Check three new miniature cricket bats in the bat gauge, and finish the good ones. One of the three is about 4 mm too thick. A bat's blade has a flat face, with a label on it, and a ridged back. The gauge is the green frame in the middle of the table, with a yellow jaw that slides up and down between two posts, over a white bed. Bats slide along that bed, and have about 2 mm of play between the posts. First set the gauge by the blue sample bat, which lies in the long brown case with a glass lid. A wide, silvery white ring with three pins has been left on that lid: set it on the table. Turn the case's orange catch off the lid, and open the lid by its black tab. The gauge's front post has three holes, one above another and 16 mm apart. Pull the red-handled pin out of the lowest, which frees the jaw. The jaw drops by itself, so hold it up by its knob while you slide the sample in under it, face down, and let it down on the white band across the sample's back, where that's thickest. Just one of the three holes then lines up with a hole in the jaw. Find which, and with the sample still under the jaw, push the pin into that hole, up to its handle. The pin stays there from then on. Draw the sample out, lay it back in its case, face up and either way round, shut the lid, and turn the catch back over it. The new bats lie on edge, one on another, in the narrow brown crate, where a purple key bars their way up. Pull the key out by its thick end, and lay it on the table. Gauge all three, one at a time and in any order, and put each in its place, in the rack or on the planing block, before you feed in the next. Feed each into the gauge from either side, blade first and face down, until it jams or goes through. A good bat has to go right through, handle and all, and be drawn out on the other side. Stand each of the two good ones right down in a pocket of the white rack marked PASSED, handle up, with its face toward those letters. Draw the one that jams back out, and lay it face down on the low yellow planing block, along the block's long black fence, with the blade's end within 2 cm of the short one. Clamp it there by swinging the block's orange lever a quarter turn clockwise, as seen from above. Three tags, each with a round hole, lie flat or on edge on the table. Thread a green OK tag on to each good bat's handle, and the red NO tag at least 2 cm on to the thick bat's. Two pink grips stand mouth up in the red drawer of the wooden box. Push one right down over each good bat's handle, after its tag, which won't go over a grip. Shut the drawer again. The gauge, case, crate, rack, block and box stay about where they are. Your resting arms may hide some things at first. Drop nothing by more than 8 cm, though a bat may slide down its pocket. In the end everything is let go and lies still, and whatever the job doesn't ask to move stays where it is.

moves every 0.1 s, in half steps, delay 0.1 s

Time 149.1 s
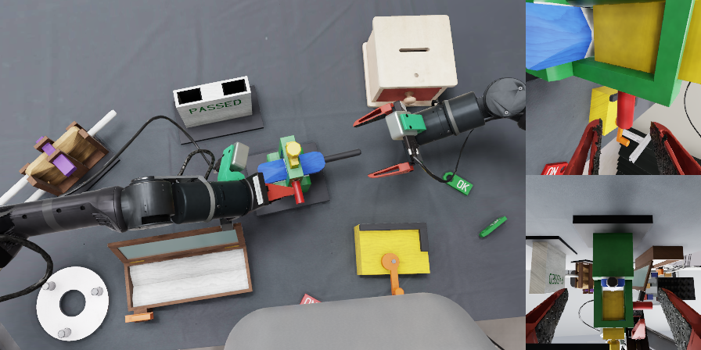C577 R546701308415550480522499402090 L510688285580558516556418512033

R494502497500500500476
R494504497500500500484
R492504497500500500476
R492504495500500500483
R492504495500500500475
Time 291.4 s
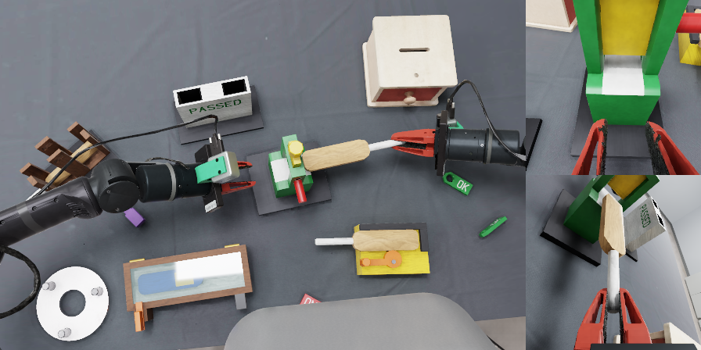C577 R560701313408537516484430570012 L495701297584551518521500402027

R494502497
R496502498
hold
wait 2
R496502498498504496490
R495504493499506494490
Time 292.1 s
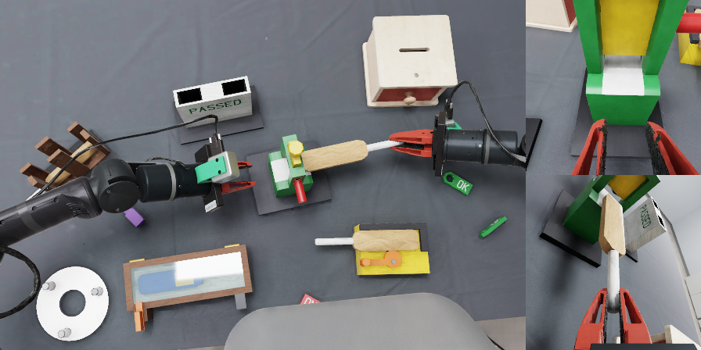C577 R559702313409537517484430570012 L495701297584551518521500402027

R491500493
R488502495
R488504497
R486504495500500500490
R482504494
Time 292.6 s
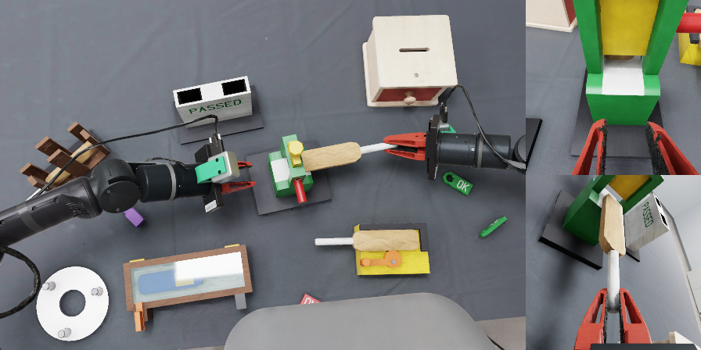C577 R556702311410539518485431571012 L495701297584551518521500402027

R482504494
R482504496
R484504499
R484504499
R486504499
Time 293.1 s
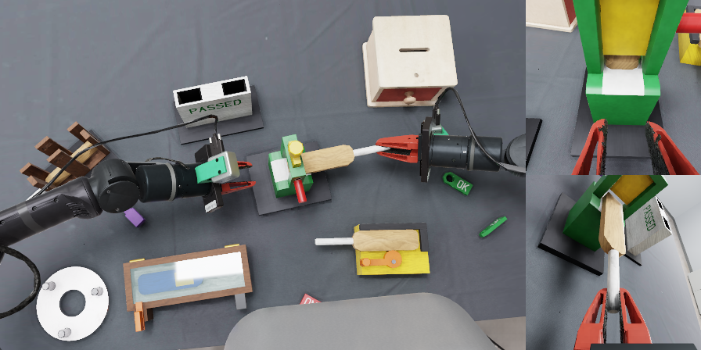C577 R552703310410539518484431571012 L495701297584551518521500402027

R490502499
R490502499
R492502499
R492502499
R494502499
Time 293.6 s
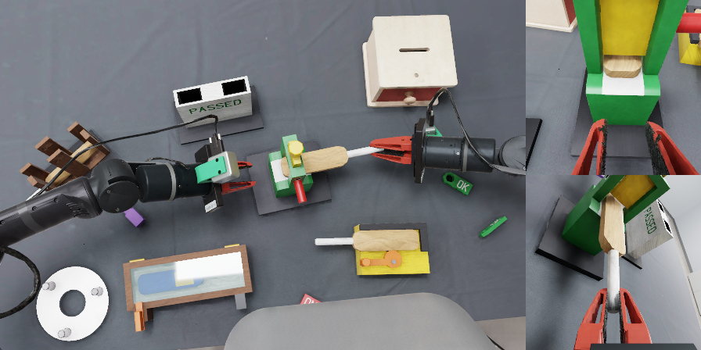C577 R550703310410539518484431571012 L495701297584551518521500402027

R494504499
R494504499
R496502500
R496502500
R496502500
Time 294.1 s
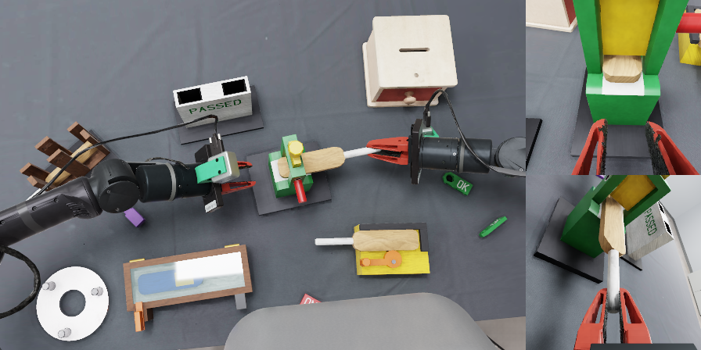C577 R549703309410539518484431571012 L495701297584551518521500402027

R496504500
R494504499
R496504500
R494504499
R494504499
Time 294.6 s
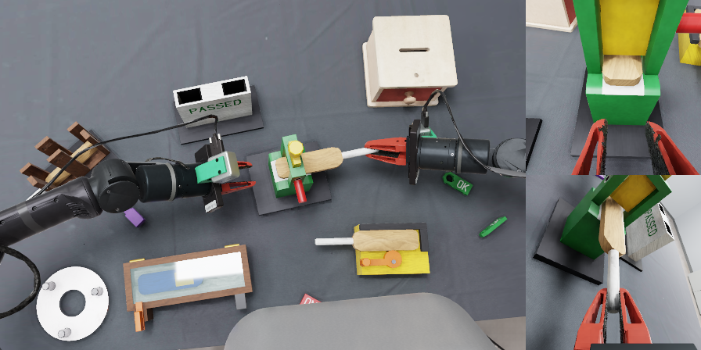C577 R548703309410539518484431571012 L495701297584551518521500402027

R492504499
R494502499
R496502498
R498502500
hold
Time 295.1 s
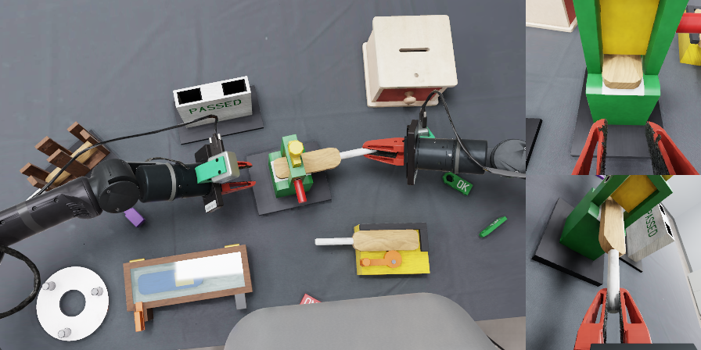C577 R547703309410539518484431571012 L495701297584551518521500402027

hold
hold
hold
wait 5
R490502497 L504502502500500498515
R482502494 L510506503500500498515
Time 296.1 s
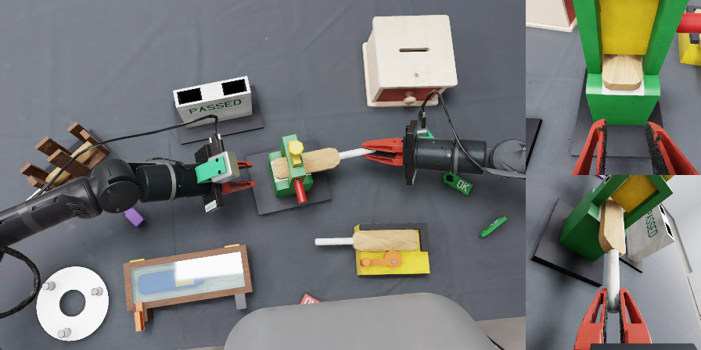C577 R546703309410539518484431571012 L495701297584551518521501402030

R474500494500498502490 L512508503498500500522
R475500492 L514508503498500500515
R476500494 L522512504500500500508
R480498494 L526516506
R482498494 L530518505
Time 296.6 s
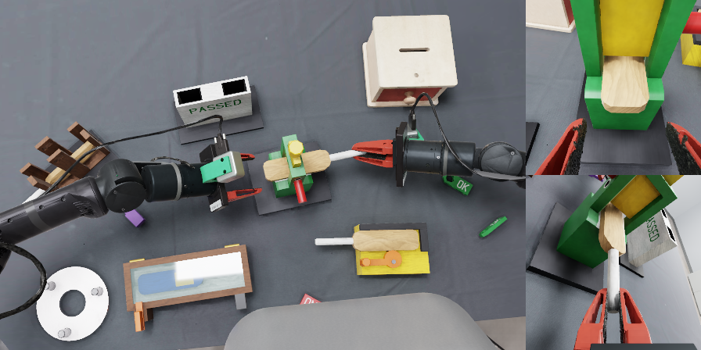C577 R542703308410539518485431571012 L497703297584551519521500402055

R488498495 L524512504
R483500492 L514506501
R479500492 L506502503
R473500491 L502502504
R473500491
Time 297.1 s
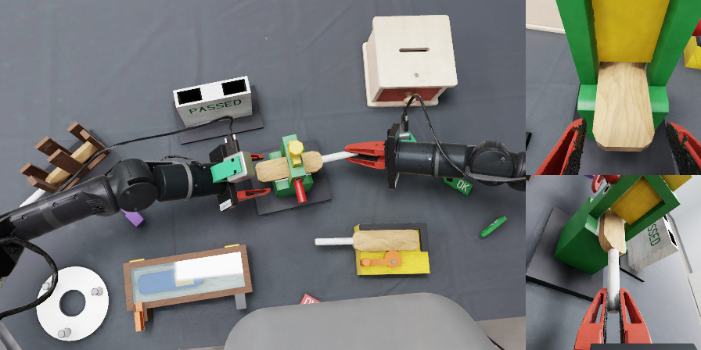C577 R538703308410539518485431571012 L501704298584551518521500402055

R483500492 L502502502498500500460
R492500495 L502502502498500500460
L500500502500500500460
L500500500500500500463
L500500500500500500463
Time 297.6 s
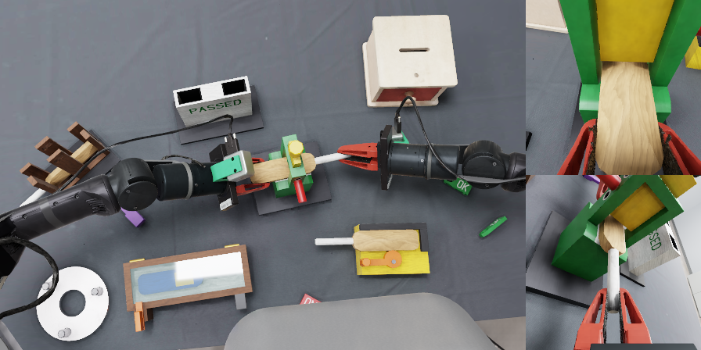C577 R535704307409538518485431571012 L501705298584551518521500402038

L500500500500500500463
R498498498500498502521
R498498498498498502521
R500500500498500500517
hold
R504498502
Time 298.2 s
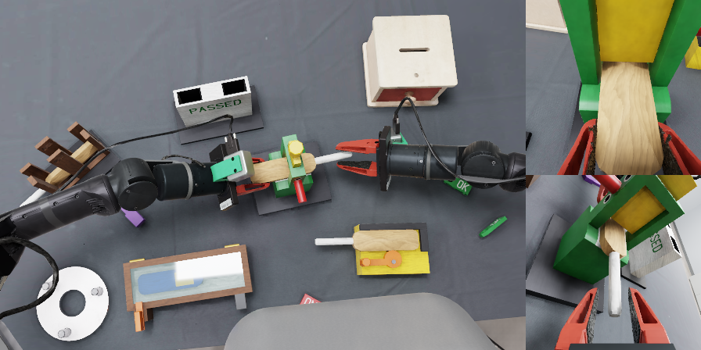C577 R535704307409538517485432572032 L501705298584551518521500402038

hold
hold
L488500497
L476500494
L469500493
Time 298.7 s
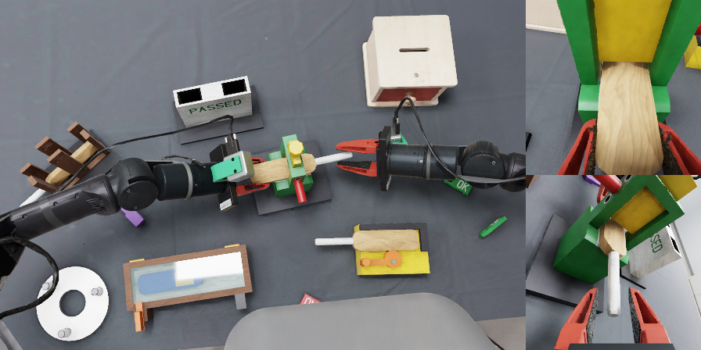C577 R535703306409538517485432571032 L501705298584551518521500402038

L463500493
L470500495
L472500493
L471500491
L465500491
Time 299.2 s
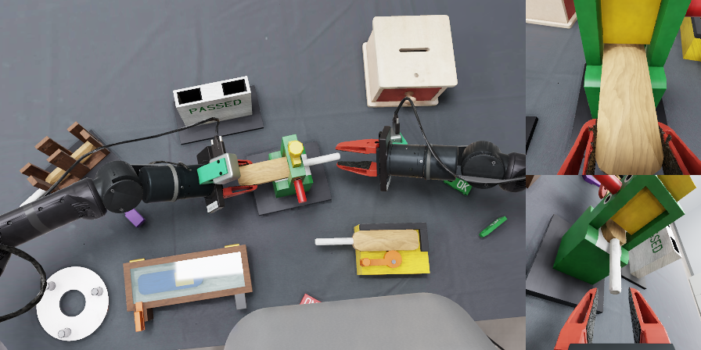C577 R535703306409538517485432571032 L495705297584550518521500402038

L463500491
L473500491
L473500491
L471498491
L465498491
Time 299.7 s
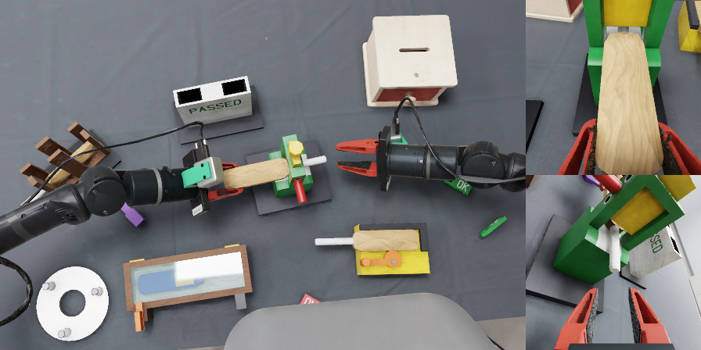C577 R535703306409538517485432571032 L488705295584550518521500402038

L465500493
L465500493
L465500493
L469500493
L468502495
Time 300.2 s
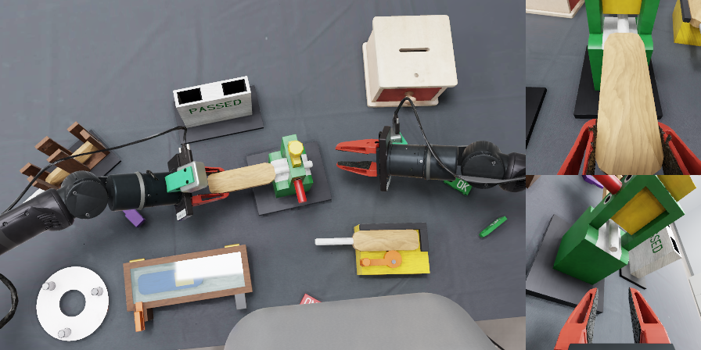C577 R535703306409538517485432571032 L482704293585550518520500402038

L468502495
L468502495
L470500495
L474500496
L476500496
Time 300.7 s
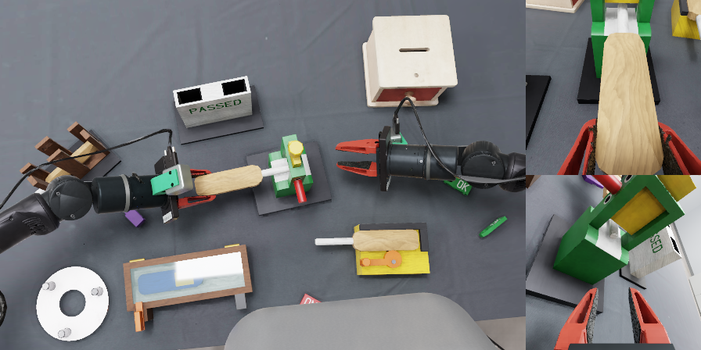C577 R535703306409538517485432571032 L476704292585550518520500402038

L478500494
L478500494
L480500496
L482502496
L484500497
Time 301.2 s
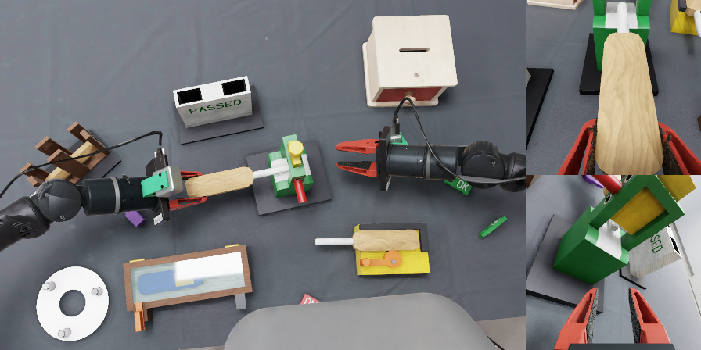C577 R535703306409538517485432571032 L472704292585550518521500402038

L486500497
L488498499
L490496499
L490494497
L490492497
